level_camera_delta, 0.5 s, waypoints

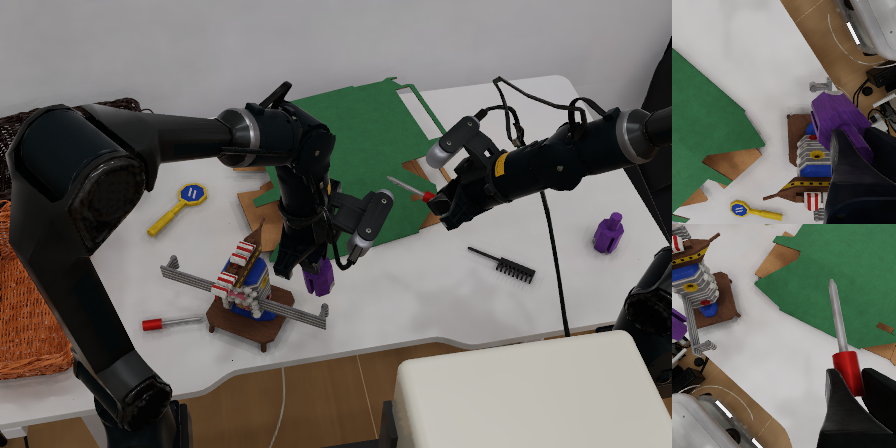R 147 753 666, -51 77 37, 59 0 80, 16. L -24 761 573, 9 99 7, -43 10 -90, 17. Camera 989, 0 77 64, 100 0 0

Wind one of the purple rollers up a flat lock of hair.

R499499499499499500484 L506521511494495506483
